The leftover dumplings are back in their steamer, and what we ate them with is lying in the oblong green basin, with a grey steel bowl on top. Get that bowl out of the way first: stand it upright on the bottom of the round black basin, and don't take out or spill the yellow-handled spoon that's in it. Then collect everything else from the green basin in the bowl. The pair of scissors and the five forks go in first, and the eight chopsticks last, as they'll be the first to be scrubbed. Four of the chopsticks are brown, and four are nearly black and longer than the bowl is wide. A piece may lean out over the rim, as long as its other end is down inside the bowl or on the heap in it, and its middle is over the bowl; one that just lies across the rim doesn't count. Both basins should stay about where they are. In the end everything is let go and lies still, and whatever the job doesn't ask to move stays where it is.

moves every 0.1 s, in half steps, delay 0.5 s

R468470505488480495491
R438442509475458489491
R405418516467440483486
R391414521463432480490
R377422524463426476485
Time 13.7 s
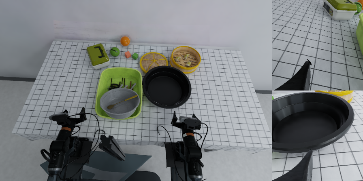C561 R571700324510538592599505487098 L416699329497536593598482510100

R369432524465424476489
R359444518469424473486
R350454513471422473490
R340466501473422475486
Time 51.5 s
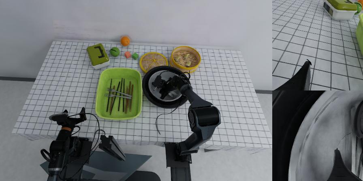C561 R544716369482593531544479587030 L416699329497536593598482510100

R454416490496494504500
R409390484492488504514
R377382480492482504514
R347418481490482504525
R333454484488482505519
R325492486486484505513
R325512486486482505500
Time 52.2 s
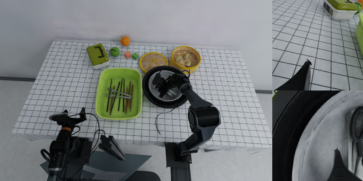C561 R538707369480593529545482588037 L416699329497536593598482510100

R331538488488482505500
R337558487486482503500
R361570486486484503500
R383572485486484503500
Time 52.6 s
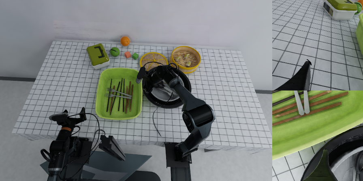C561 R510697368473594522536489592063 L416699329497536593598482510100

R431544487492490502500
R466514492496494502500
R488494495
R492484498
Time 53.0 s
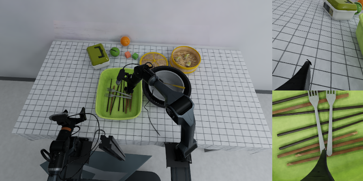C561 R483707367470595512528496596064 L416699329497536593598482510100

R494486496
R494488496
R496490496
R498492496
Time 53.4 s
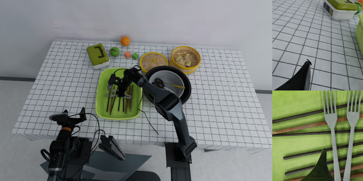C561 R475714365469595507525501597064 L416699329497536593598482510100

R500496498
R500496498
R498496498
hold
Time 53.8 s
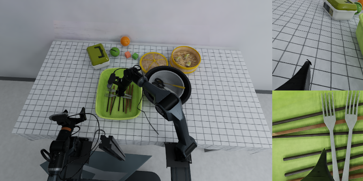C561 R475713365469595507525501597064 L416699329497536593598482510100

hold
hold
hold
hold
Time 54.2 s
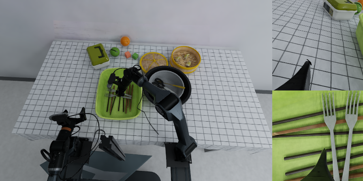C561 R474713365469595507524501597064 L416699329497536593598482510100

R482528505
R464560508
R466580508
R476590505
R490564506
R498542504
R500522502
R500516502
R502512502
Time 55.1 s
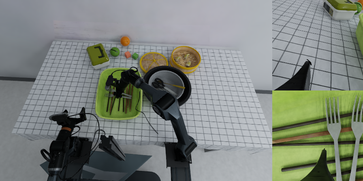C561 R470721365468595507523501597064 L416699329497536593598482510100

R502510502
R500512502500502498460
R502512502500502498460
R502512502500502498460
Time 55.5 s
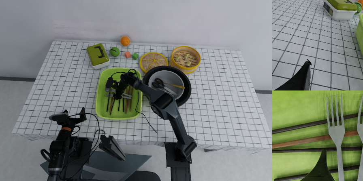C561 R469724365468594507523500597064 L416699329497536593598482510100

R502512502500502498462
R502512502500502498462
R502510502500502498462
R502490502
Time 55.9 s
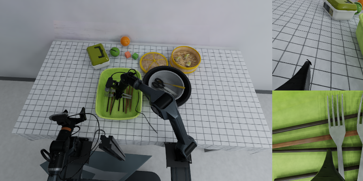C561 R469724365468594507523500597039 L416699329497536593598482510100

R502468502
R502438502
R502414500
R502430498
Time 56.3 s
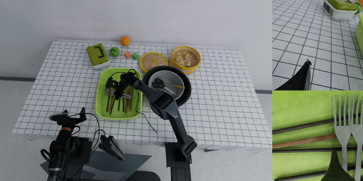C561 R469724365468594507524501597038 L416699329497536593598482510100

R502452498
R502474498
R502484498
R502484498
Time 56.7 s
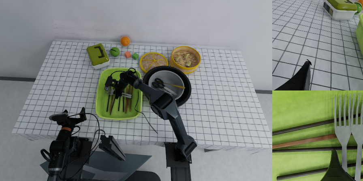C561 R469718366469595507525501597038 L416699329497536593598482510100

R502484498
R500484500
R500486500
R500492500
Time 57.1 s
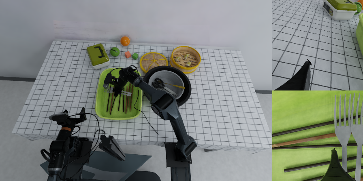C561 R469715366469595507525501597038 L416699329497536593598482510100

hold
hold
hold
hold
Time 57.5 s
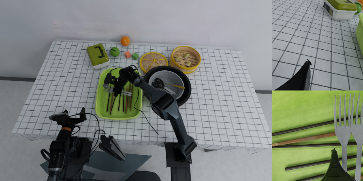C561 R469713366469595507524500597038 L416699329497536593598482510100

R534466500506498502490
R568430503512498505490
R616418507518494505490
R649422517520496503490
R671454520518496499490
R677480516514494495490
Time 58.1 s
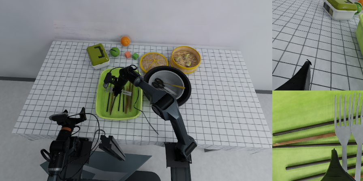C561 R472710365469595508523500597038 L416699329497536593598482510100

R681498514514494493490
R679504512514494491490
R679506512514494491490
R679508512514494491490
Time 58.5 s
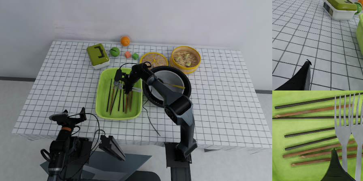C561 R492698366468593515521491597038 L416699329497536593598482510100

R655552509506494492490
R628594506496494492490
R572612503490496494490
R532614503486498497490
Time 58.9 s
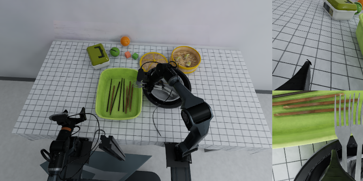C561 R523697367472594520517484597038 L416699329497536593598482510100

R508578504490500500490
R500544502494502502490
R498522500496500502514
R496516498496500502514
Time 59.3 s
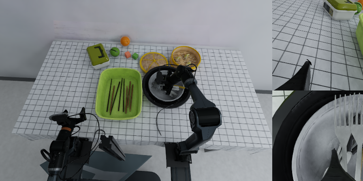C561 R547708368477595519513483598038 L416699329497536593598482510100

R496516498496500502512
R496516498
R498514498
R500510498
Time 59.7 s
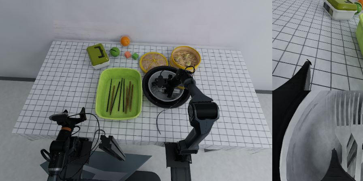C561 R547714369478596517512485598044 L416699329497536593598482510100

R500506500
hold
hold
hold
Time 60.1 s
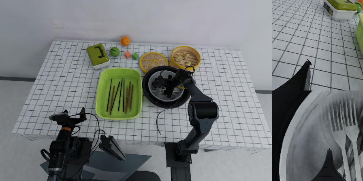C561 R547715368477596516513486598050 L416699329497536593598482510100

hold
R482456495500520500500
R461412490502540502500
R419386486498572502511
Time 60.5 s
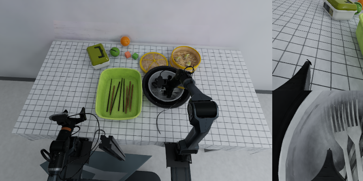C561 R547716368477596516513487598050 L416699329497536593598482510100

R387380483494590504511
R361418480488606507517
R353452479484612509512
R347478479483616513511
R347494483481616517506
R353524485481614515500
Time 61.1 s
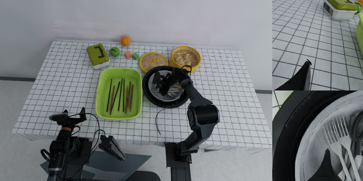C561 R535703368482596522542488590060 L416699329497536593598482510100

R359546486479608513500
R400576493478582501500
R438594499477556489500
R476566503485530489500
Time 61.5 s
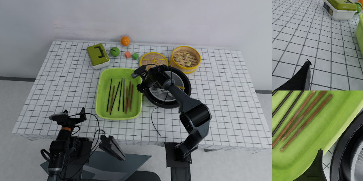C561 R509698364489597521587500549076 L416699329497536593598482510100

R498528504494514492500
R504498504500504496500
R504486506
R504486506
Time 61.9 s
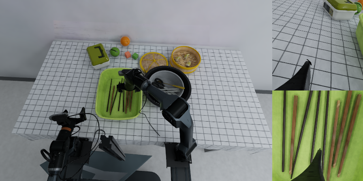C561 R489710361495599512600505501076 L416699329497536593598482510100

R504488506
R504492504
R504496502
hold
